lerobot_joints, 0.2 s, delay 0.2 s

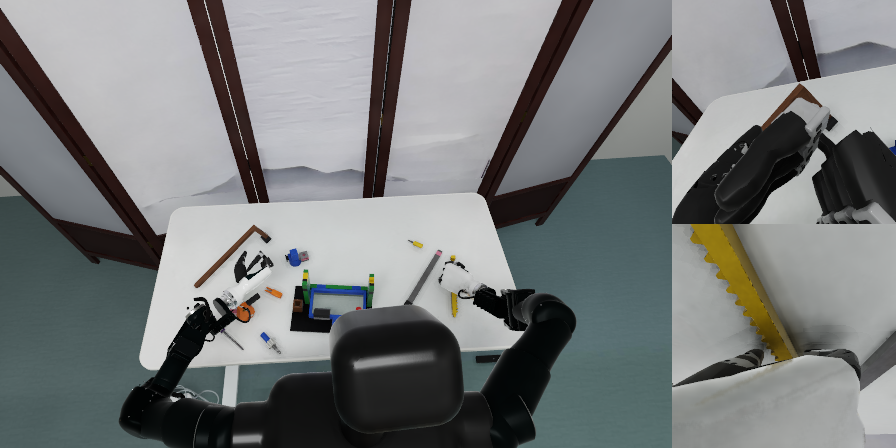R joints 72 -39 -49 64 -137 -35 -23, 475 -359 7, 40 -31 -86, 49 87 -9, 35, tips -18 136 187, -13 183 188, -25 143 149, -46 148 144, -68 151 138. L joints -20 40 -58 -84 -119 24 10, 514 273 158, 93 26 -27, 17 -93 -32, 36, tips 44 114 189, 44 188 193, 49 130 148, 69 134 140, 89 138 129. Camera -104 41 1182, 57 -2 -82, -4 -100 -1
{"right_j1.pos": 71.7, "right_j2.pos": -38.6, "right_j3.pos": -48.9, "right_j4.pos": 63.6, "right_j5.pos": -137.4, "right_j6.pos": -34.6, "right_j7.pos": -22.9, "right_grip.pos": 37, "right_thumb_x.pos": -18.1, "right_thumb_y.pos": 135.7, "right_thumb_z.pos": 187.1, "right_index_x.pos": -13.2, "right_index_y.pos": 183.3, "right_index_z.pos": 188.5, "right_middle_x.pos": -25.0, "right_middle_y.pos": 142.7, "right_middle_z.pos": 149.1, "right_ring_x.pos": -46.4, "right_ring_y.pos": 147.7, "right_ring_z.pos": 143.6, "right_little_x.pos": -67.7, "right_little_y.pos": 150.6, "right_little_z.pos": 138.1, "left_j1.pos": -20.0, "left_j2.pos": 40.5, "left_j3.pos": -57.6, "left_j4.pos": -84.1, "left_j5.pos": -118.5, "left_j6.pos": 23.9, "left_j7.pos": 9.7, "left_grip.pos": 37, "left_thumb_x.pos": 43.9, "left_thumb_y.pos": 114.2, "left_thumb_z.pos": 189.4, "left_index_x.pos": 44.0, "left_index_y.pos": 187.8, "left_index_z.pos": 193.5, "left_middle_x.pos": 49.3, "left_middle_y.pos": 130.2, "left_middle_z.pos": 148.5, "left_ring_x.pos": 69.3, "left_ring_y.pos": 134.3, "left_ring_z.pos": 140.1, "left_little_x.pos": 89.4, "left_little_y.pos": 137.9, "left_little_z.pos": 129.4}

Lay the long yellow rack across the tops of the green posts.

{"right_j1.pos": 72.1, "right_j2.pos": -38.2, "right_j3.pos": -49.5, "right_j4.pos": 63.6, "right_j5.pos": -137.2, "right_j6.pos": -34.7, "right_j7.pos": -23.0, "right_grip.pos": 33, "right_thumb_x.pos": -18.1, "right_thumb_y.pos": 135.7, "right_thumb_z.pos": 187.1, "right_index_x.pos": -13.2, "right_index_y.pos": 183.4, "right_index_z.pos": 188.5, "right_middle_x.pos": -25.0, "right_middle_y.pos": 142.7, "right_middle_z.pos": 149.1, "right_ring_x.pos": -46.4, "right_ring_y.pos": 147.7, "right_ring_z.pos": 143.6, "right_little_x.pos": -67.7, "right_little_y.pos": 150.6, "right_little_z.pos": 138.1, "left_j1.pos": -20.0, "left_j2.pos": 40.5, "left_j3.pos": -57.6, "left_j4.pos": -84.1, "left_j5.pos": -118.5, "left_j6.pos": 23.9, "left_j7.pos": 9.7, "left_grip.pos": 42, "left_thumb_x.pos": 43.9, "left_thumb_y.pos": 114.6, "left_thumb_z.pos": 189.3, "left_index_x.pos": 44.1, "left_index_y.pos": 187.4, "left_index_z.pos": 193.6, "left_middle_x.pos": 49.3, "left_middle_y.pos": 130.2, "left_middle_z.pos": 148.4, "left_ring_x.pos": 69.3, "left_ring_y.pos": 134.3, "left_ring_z.pos": 140.1, "left_little_x.pos": 89.4, "left_little_y.pos": 137.9, "left_little_z.pos": 129.4}
